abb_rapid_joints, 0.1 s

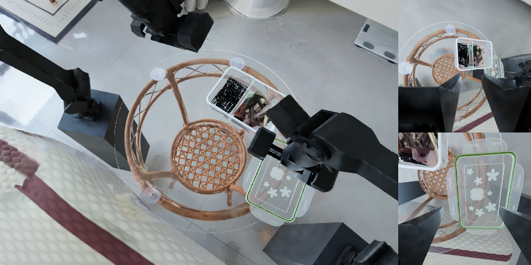R joints -11 91 64 -59 -1 65, 106 -134 89, 1 8 -100, 4 -100 -8, 86. L joints 24 72 76 -63 7 -48, 186 162 243, 26 -45 -85, -9 -89 45, 30. Camera -114 -41 721, 29 17 -94, 51 -86 0
T_ROB_R: MoveAbsJ [-10.8,90.5,64.2,-59.5,-1.2,65.1], vmax, fine, tool0;
T_ROB_R: g_MoveTo 86.0;
T_ROB_L: MoveAbsJ [24.0,72.1,76.5,-63.5,6.7,-48.0], vmax, fine, tool0;
T_ROB_L: g_MoveTo 30.4;

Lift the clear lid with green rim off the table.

T_ROB_R: MoveAbsJ [-7.4,103.0,67.4,-54.2,-0.6,66.4], vmax, fine, tool0;
T_ROB_L: g_MoveTo 30.7;
